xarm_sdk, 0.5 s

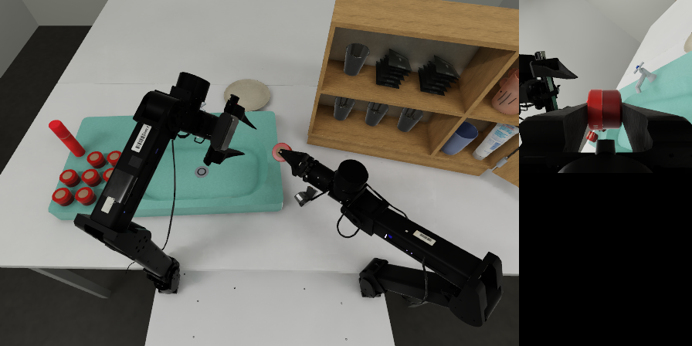R 257 -29 239, 60 80 4, 48 -31 -82, 36. L 268 69 277, 19 -74 -65, 62 -42 66, 68. Camera -193 29 837, 54 1 -84, 1 -100 0
right.set_servo_cartesian([256.7, -28.8, 239.5, -86.9, -34.6, -38.8])
right.set_gripper_position(346)
left.set_servo_cartesian([268.1, 68.6, 277.0, 134.3, 22.4, 34.7])
left.set_gripper_position(653)

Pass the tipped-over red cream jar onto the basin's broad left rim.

right.set_servo_cartesian([272.4, 17.1, 238.2, -90.7, -41.5, -34.2])
right.set_gripper_position(230)
left.set_servo_cartesian([265.5, 67.0, 277.1, 134.3, 22.8, 33.9])
left.set_gripper_position(658)
